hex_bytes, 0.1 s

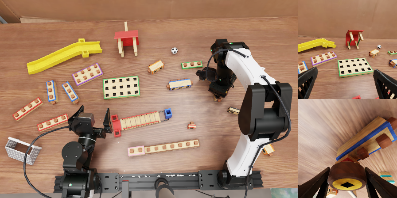R 296 811 322, 22 96 -16, 58 1 82, 51. L -194 708 212, 12 15 98, 99 -4 -12, 90. Camera 872, -1 94 34, 100 1 0

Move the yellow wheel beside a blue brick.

80A7E88228217FB7FCE1F800800800800800800000
